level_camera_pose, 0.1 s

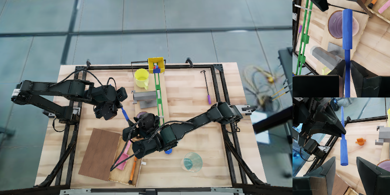R -76 774 228, -64 42 64, 76 45 46, 30. L -139 786 303, 55 83 10, -77 54 -34, 8. Camera 1036, -2 92 40, 100 2 0
R481694307436542564576545546030 L465696326555583510423554466008

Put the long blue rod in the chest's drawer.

R487690307436542564576545546030 L465696326555583510423554466000
